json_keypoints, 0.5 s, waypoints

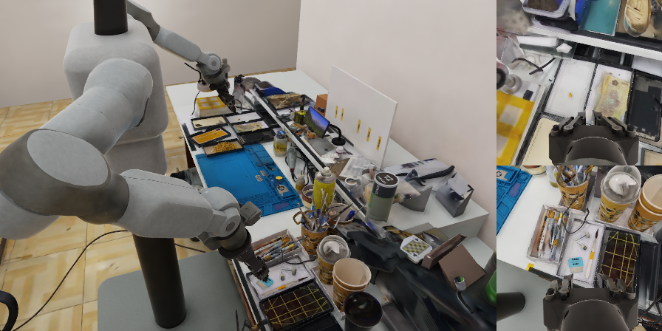R 240 -361 94, 36 14 -92, 36 -93 -1, 47. L 459 579 81, 41 12 -91, 28 -96 0, 15. Camera 21 -927 852, 26 78 -57, 95 -32 -1
{"right": {"points": [196.4, -377.9, 204.6, 227.8, -329.0, 94.3, 252.1, -392.0, 93.9]}, "left": {"points": [409.8, 565.2, 189.7, 463.5, 562.4, 81.0, 453.6, 596.3, 81.0]}}

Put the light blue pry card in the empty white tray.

{"done": true}
